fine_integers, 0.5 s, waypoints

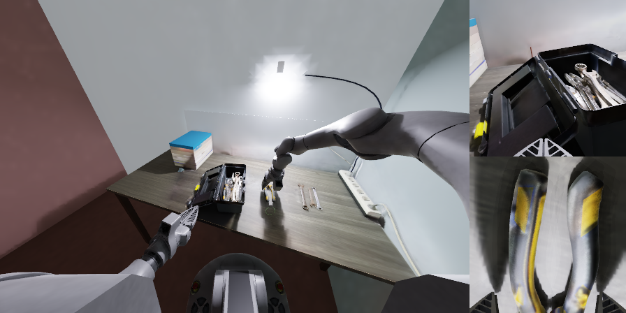R 531 -210 26, 33 -1 -94, 2 100 -1, 79. L 280 201 130, 93 -25 -28, -30 -95 -14, 0. Base. Camera -119 25 652, 86 0 -51, 0 -100 1
53073,-21034,2575,281,28014,-136,7922,27973,20092,13032,24018,-4943,18426,0,0,0,0

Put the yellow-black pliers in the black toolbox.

53272,-20802,2133,282,28001,-148,3763,28025,20059,12940,24067,-4841,18370,0,-7,-4,-7
